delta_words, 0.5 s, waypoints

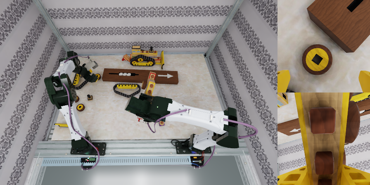R 39 614 322, 1 62 78, -96 -20 17, 31. L -342 783 594, 42 85 32, 64 -2 -77, 84. Camera 848, -1 87 49, 100 1 0

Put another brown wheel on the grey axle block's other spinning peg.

R right 0 close 31 L left 8 down 6 tipnear 1 ccw 2 tipleft 2 open 1
